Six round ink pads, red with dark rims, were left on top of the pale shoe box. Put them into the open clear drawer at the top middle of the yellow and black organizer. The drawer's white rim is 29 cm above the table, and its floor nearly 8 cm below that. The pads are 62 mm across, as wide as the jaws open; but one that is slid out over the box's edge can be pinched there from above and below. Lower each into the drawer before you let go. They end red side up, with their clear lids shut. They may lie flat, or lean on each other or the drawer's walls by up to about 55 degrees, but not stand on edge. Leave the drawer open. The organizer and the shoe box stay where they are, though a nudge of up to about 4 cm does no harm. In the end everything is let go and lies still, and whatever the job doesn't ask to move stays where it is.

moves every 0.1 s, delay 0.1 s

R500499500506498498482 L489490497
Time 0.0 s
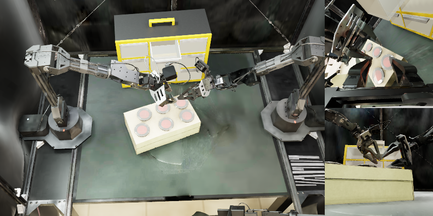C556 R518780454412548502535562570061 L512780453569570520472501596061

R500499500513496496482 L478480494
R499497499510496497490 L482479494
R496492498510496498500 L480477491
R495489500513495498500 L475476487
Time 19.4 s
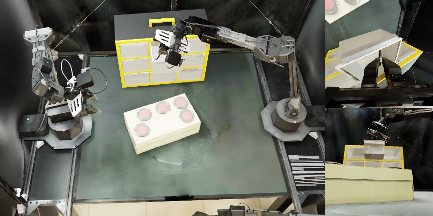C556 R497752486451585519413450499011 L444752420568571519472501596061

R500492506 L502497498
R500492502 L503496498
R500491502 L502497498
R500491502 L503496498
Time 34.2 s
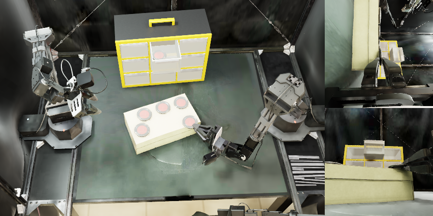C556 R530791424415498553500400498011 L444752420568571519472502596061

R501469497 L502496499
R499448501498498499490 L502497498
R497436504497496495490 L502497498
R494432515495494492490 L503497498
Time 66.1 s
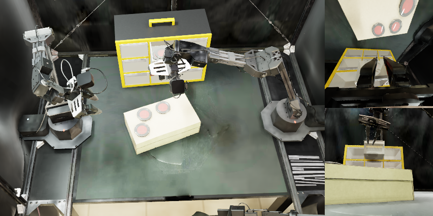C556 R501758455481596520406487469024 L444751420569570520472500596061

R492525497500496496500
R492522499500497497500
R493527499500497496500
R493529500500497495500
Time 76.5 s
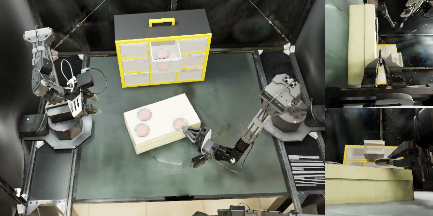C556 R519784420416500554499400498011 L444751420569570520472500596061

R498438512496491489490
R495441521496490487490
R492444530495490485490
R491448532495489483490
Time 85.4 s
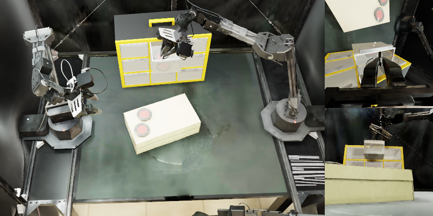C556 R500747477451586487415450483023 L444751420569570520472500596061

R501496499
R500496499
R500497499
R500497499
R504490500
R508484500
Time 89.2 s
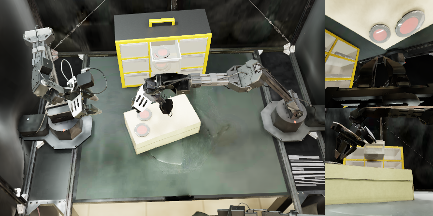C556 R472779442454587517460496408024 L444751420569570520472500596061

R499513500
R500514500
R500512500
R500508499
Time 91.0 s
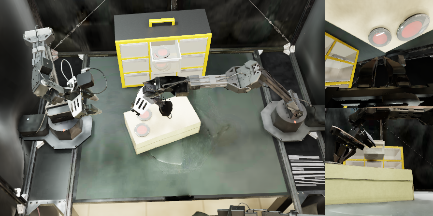C556 R472783442454587517461497408024 L444751420569570520472500596061

R504524501502506498519
R504528501502506498510
R503527500502505498500
R505518499
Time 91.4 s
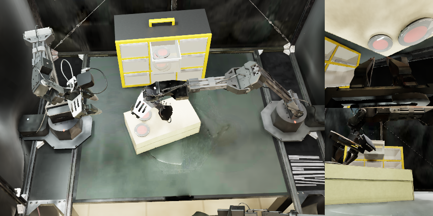C556 R472788442456587520455498411042 L444751420569570520472500596061

R507511498
R514505494498502496500
R521501492496503493500
R531501486493506488500
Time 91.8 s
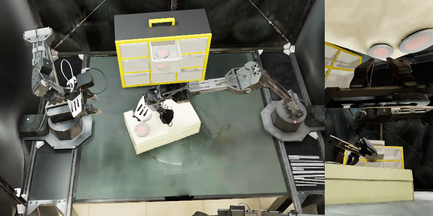C556 R475792441459589521452498412042 L444751420569570520472500596061

R538502481490508485500
R542502480489508484500
R543501479489509484500
R543502480489509483500
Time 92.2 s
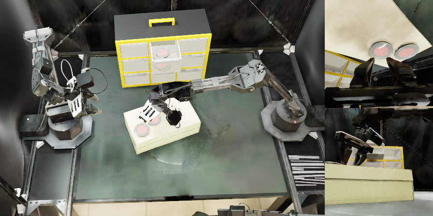C556 R489792435478597512442497419042 L444751420569570520472500596061

R544503478489509483500
R540502481490508484500
R536501482491507486500
R530501485494504491500
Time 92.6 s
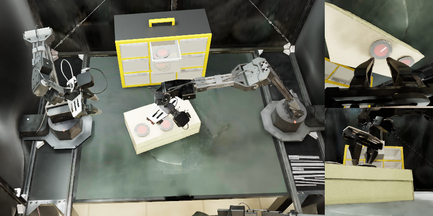C556 R502792429496600502433499426042 L444751420569570520472500596061

R525501488497502495500
R518500491
R513499492
R507490495
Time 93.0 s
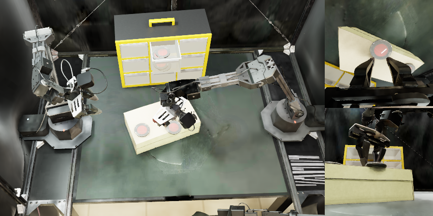C556 R508792426500600499431499427042 L444751420569570520472500596061

R504480498
R501472499499504506500
R499468499498508514500
R500477499499506512500
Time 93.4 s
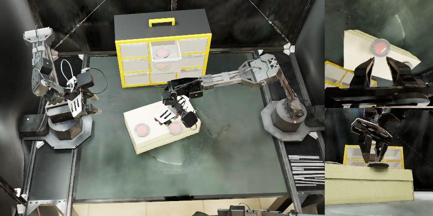C556 R509785426494600498428495430042 L444751420569570520472500596061

R502490499500503505500
R502498500
hold
hold
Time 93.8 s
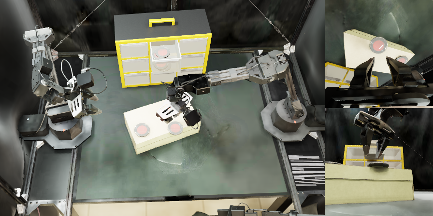C556 R509783425489599498427491432042 L444751420569570520472500596061

hold
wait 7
R501495499499504507500
R503492496498508514500
R504490493498510518500
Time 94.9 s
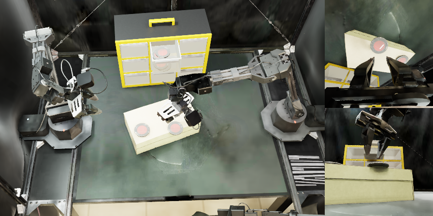C556 R510782425485599498425488435042 L444751420569570520472500596061

R505493492498511519500
R507498492499511518500
R507500491499511519500
R508503491499511518500
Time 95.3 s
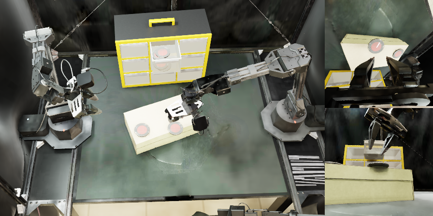C556 R512779422460592501421466449042 L444751420569570520472500596061

R507503491499510518500
R507505491499510518500
R508506491499510518500
R507506491500509519500
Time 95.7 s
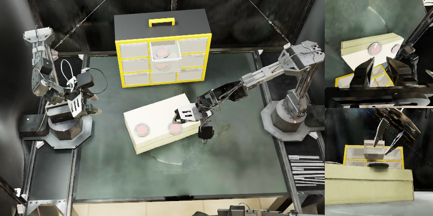C556 R515780420443582506423449462042 L444751420569570520472500596061

R507507490501508518500
R507508491501508518500
R506509492502507518500
R506511492502507517500
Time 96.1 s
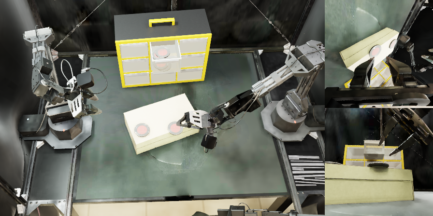C556 R518781417425564516434428478042 L444751420569570520472500596061

R505511492503507517500
R505515492503508517500
R505518493503509517500
R504519494503509517500
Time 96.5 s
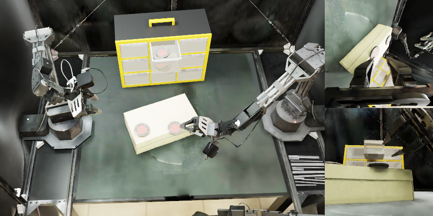C556 R520782415415548524448415486042 L444751420569570520472500596061

R504519495502509516500
R504520496502510516500
R503518497502510517500
R501517498501511517500
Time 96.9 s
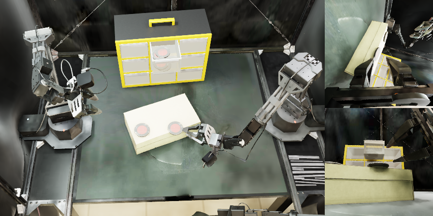C556 R522786413411529535467406493042 L444751420569570520472500596061

R497515499501511517500
R490510503500510517500
R486508506500509515500
R487507507501506511500
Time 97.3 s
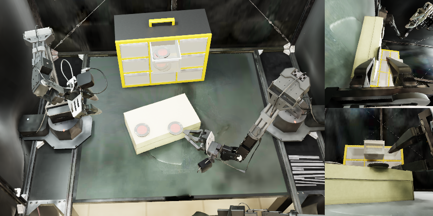C556 R521789413412511546487401498042 L444751420569570520472500596061

R488505508501505507500
R489504508501504505500
R489505507500503504500
R490505508500503504500
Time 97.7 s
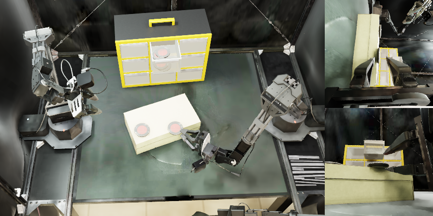C556 R517789415414502551496400499042 L444751420569570520472500596061

R490504507500503504500
R490504508501503504500
R491504506501502503500
R494505504
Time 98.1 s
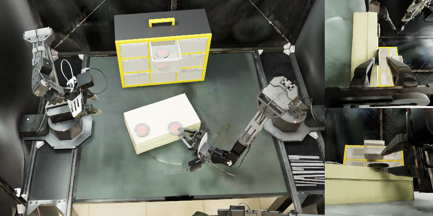C556 R515789416415499553500400499042 L444751420569570520472500596061

R496505503
R497504502
R497505502
R497505501
R497505502
R497505502
R498505502
R497504502
R498504502
R497505502
R498504502
R497505502
R499508504500501501460
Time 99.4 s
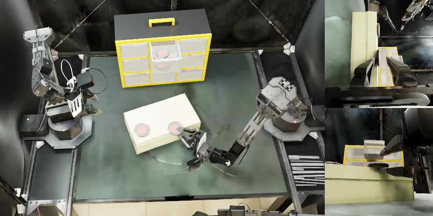C556 R514789417415499553501400499042 L444751420569570520472500596061

R500511505500501500460
R499509505501501500473
R499507504501500500490
R499506504501500500490
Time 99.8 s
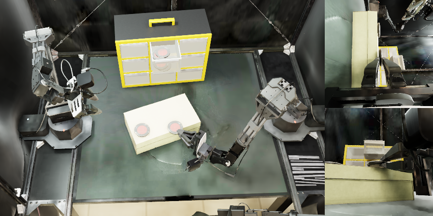C556 R514790417415499553502400500011 L444751420569570520472500596061

R499506504502501500490
R501493501
R502482498501500499490
R500461502499499497490
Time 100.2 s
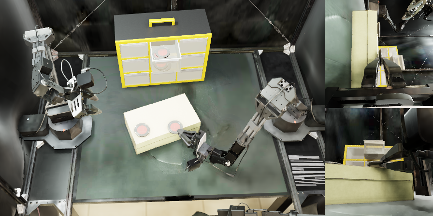C556 R514789417416498554501400499011 L444751420569570520472500596061

R500447506498497495490
R498443516497495492490
R495445525496495490490
R492448534495495489490
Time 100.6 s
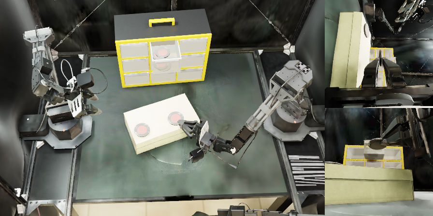C556 R514768420413508549491400502011 L444751420569570520472500596061

R491452537495495488490
R491454538494494487490
R489453537493493487490
R488452539492493488490
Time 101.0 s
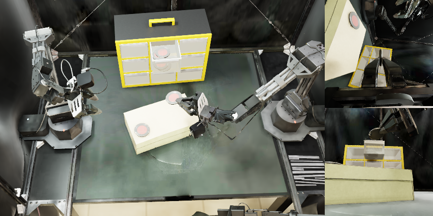C556 R512754431413524543475403505011 L444751420569570520472500596061

R486452540492494488490
R485454542491494488490
R485456543490494488490
R486467542490495490490
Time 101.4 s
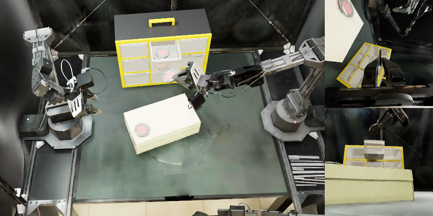C556 R509737448417546532454412507011 L444751420569570520472500596061

R487474539490496491490
R487482536491497491490
R486492536492497490490
R486498537492497491490
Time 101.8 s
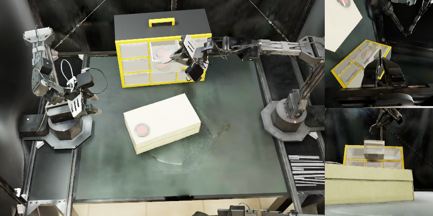C556 R507728461422558523443419510011 L444751420569570520472500596061

R487502535493498491490
R488503530495498493490
R489504524496498494490
R490504519497499496490
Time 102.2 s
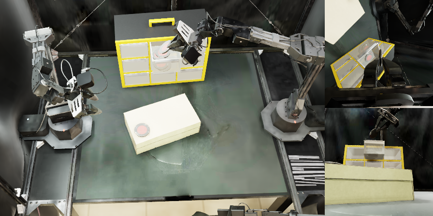C556 R505727470427566518435425513011 L444751420569570520472500596061

R490505518497499496490
R491505517498500497490
R492504515498500498490
R492503514499500498490
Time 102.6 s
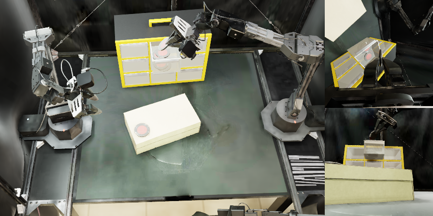C556 R504728475430570515432428514011 L444751420569570520472500596061

R492504513499500498490
R493505513498500498490
R493505513
R494504511
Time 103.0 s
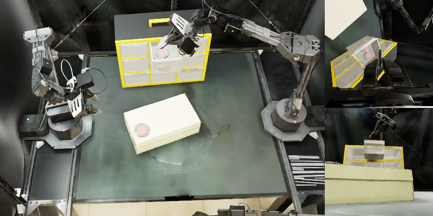C556 R503728478431572513430430514011 L444751420569570520472500596061

R494504508
R494504505
R494504505
R494504505
R494504505
R494504505
R493503504
R493503504
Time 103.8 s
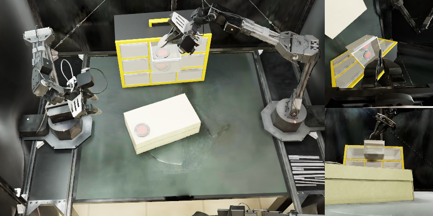C556 R503728479432572513430430514011 L444751420569570520472500596061

R496503504
R496503503
R496502504
R496503503
R497503504
R496503503
R496502503
R497502504
R497502504
R497502504
R497503504
R496503504
R496502505
R496510504500500497490
R495519503499500495490
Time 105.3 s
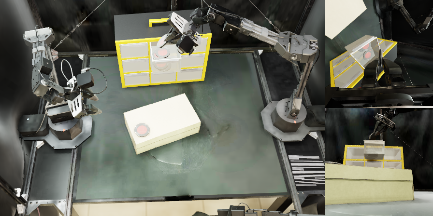C556 R502729479432572513429431514011 L444751420569570520472500596061

R494526502499500493490
R493530502498500492490
R492530504498500492490
R493525508499501494490
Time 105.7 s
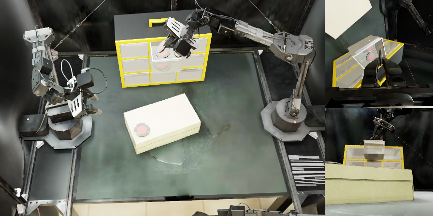C556 R501736479438578511424437515011 L444751420569570520472500596061

R494520508499501495490
R494514511
R495511511
R496510512
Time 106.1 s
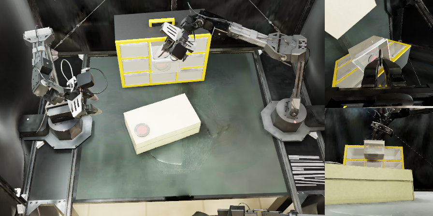C556 R500742480442581511421441516011 L444751420569570520472500596061

R496508510
R496509509
R496510508
R497512509
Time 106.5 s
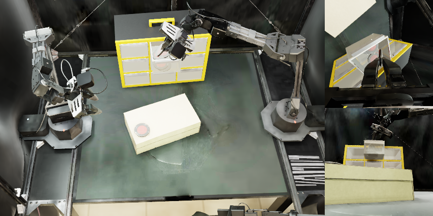C556 R499744483442581511421441516011 L444751420569570520472500596061

R497510508
R498510506
R498509503
R499507503
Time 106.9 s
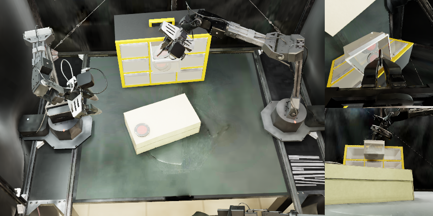C556 R499745484442580511421441516011 L444751420569570520472500596061

R499508503
R499505502
R499506502
R499505502
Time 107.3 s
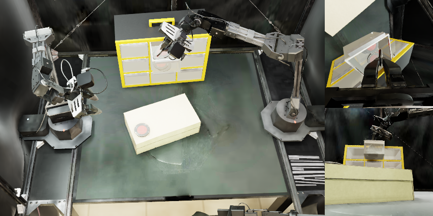C556 R499745484442581511421441516011 L444751420569570520472500596061

R499504502
R500504502
R500504502
R500503502
R500504502
R499504501
R499504502
R499503503
R499504502
R499504502
R500503501
R499504502
R499504502500500499514
R500503502500500499514
R499503502500500499511
R499503502
R498501501
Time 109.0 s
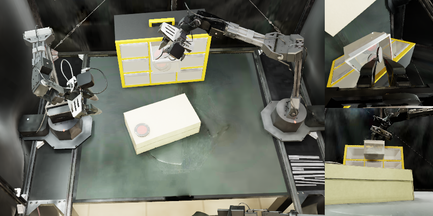C556 R499746484443581511420442516023 L444751420569570520472500596061

R499501502
R499500502
R504493501
R508486501
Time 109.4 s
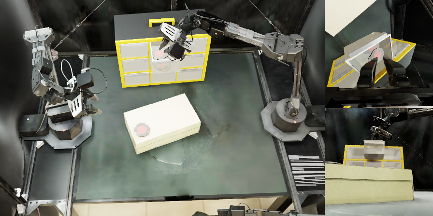C556 R499747484443582510420442516023 L444751420569570520472500596061

R513470495502498500500
R516456489504496501500
R509460476507490501500
R500470465510485500500
